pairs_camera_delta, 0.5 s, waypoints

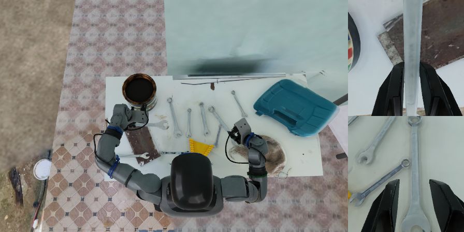R 261 64 1084, -43 -33 84, 82 -53 21, 33. L -179 36 1083, 14 33 93, -3 94 -33, 15. Camera 1109, 0 -32 -95

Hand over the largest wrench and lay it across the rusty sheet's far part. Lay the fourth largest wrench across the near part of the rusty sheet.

R: position x=+5 y=+0 z=+1 rotation rx=+0.0 ry=+1.2 rz=+1.1 grip=+1 | L: position x=-49 y=-4 z=+41 rotation rx=-0.1 ry=-0.6 rz=-2.7 grip=-15
